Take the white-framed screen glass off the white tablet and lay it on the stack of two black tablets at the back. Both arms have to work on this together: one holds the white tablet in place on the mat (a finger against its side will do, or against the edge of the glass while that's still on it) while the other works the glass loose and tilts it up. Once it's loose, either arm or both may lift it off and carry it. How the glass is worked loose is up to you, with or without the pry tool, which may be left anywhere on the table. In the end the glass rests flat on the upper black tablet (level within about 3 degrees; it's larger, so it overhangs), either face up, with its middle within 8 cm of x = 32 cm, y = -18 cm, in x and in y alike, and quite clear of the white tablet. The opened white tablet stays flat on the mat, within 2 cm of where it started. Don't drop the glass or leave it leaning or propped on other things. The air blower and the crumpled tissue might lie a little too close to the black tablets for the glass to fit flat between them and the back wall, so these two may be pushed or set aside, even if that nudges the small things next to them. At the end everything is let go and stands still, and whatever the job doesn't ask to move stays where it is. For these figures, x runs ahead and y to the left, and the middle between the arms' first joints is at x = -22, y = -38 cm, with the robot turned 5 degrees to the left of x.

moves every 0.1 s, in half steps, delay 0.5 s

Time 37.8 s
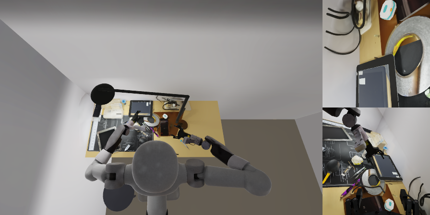C570 R527765296414527543531459586070e622695222 L453815346541557571498578438069e389762230

L499500496
L500500494
L498498488
L496498482
L496494480
L495492478
L497478478
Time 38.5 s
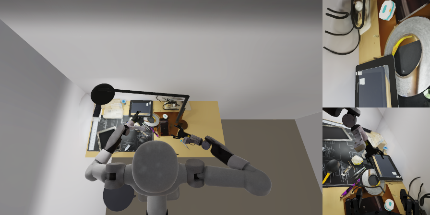C570 R527765296414527543531459586070e622695222 L453815345541558571498578437069e389762230

L498466475
L501450470
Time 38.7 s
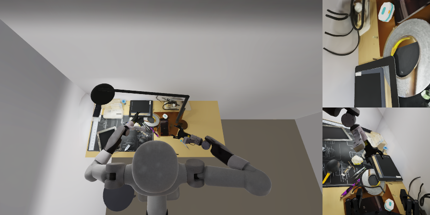C570 R527765296414527543531459586070e622695222 L453815344541558571498578438069e388762229

L504440465
L509436463
